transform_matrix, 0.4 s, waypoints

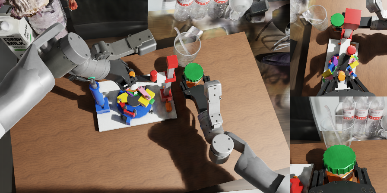R 503 -216 112, 97 0 -25, 0 -100 0, 54. L 477 -18 293, 9 -49 -87, -98 -17 0, 16. Camera 169 19 1042, 31 -7 -95, -23 -97 0
right matrix: 0.245 -0.003 0.969 0.503 0.002 -1.000 -0.004 -0.216 0.969 0.003 -0.245 0.112; gripper: 0.054
left matrix: 0.149 -0.985 0.090 0.477 -0.852 -0.174 -0.493 -0.018 0.501 -0.004 -0.865 0.293; gripper: 0.016

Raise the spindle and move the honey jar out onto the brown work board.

right matrix: 0.254 0.008 0.967 0.503 0.004 -1.000 0.007 -0.216 0.967 0.002 -0.254 0.112; gripper: 0.072
left matrix: 0.148 -0.985 0.091 0.477 -0.852 -0.173 -0.494 -0.018 0.503 -0.005 -0.865 0.293; gripper: 0.033
